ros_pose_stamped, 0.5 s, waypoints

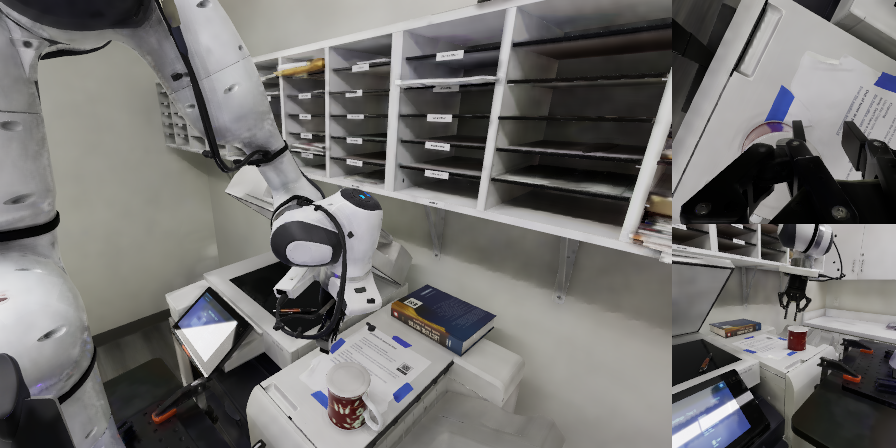R 421 -66 151, 3 26 -96, 93 35 12, 35. Camera 11 -460 616, 70 63 -34, 67 -74 -1
pose: {position: {x: 0.4205, y: -0.0655, z: 0.1505}, orientation: {x: -0.558, y: -0.819, z: -0.118, w: 0.062}}
gripper: {position: 0.0350}

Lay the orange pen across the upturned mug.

pose: {position: {x: 0.4624, y: 0.1436, z: 0.1347}, orientation: {x: -0.460, y: -0.874, z: 0.046, w: -0.152}}
gripper: {position: 0.0351}
